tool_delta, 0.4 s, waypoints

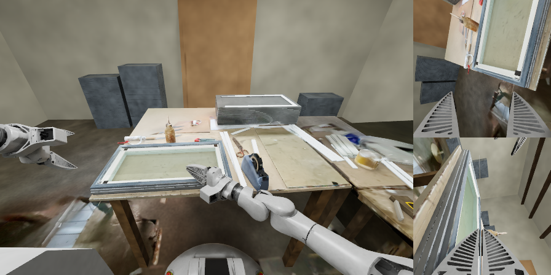R -82 496 572, -76 8 65, 2 -99 14, 4. L -504 352 507, -6 67 74, 22 73 -64, 119. Base. Camera 573, -1 51 86, 100 1 0

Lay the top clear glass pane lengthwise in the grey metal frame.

R508510501501501500553 L500500500500500500500 B500500500
